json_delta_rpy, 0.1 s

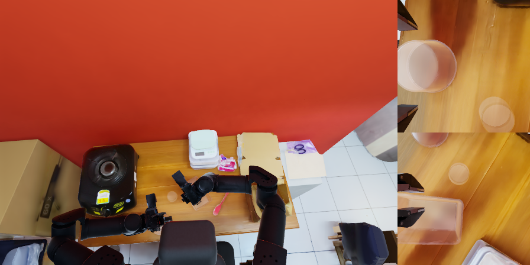R 331 17 127, 16 10 -98, 58 -81 2, 26. L 205 181 53, 0 0 -100, 22 -98 0, 107. Camera 77 -41 1329, 47 0 -88, -3 -100 -1

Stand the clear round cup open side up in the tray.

{"right": {"position": {"x": 0.5, "y": -1.1, "z": 4.8}, "rotation": {"roll": 1.6, "pitch": -1.0, "yaw": 1.0}}, "left": {"position": {"x": 0.2, "y": -0.2, "z": -3.9}}}
